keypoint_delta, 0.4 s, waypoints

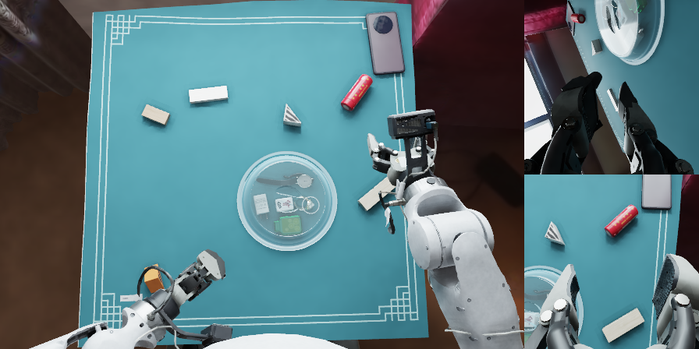R 244 780 194, -15 58 80, 99 2 17, 75. L -88 837 -46, 64 51 57, -38 86 -34, 15. Camera 992, 0 99 15, 100 0 0

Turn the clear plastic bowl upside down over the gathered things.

R499500499496500499505500501 L499496498501496501498504498
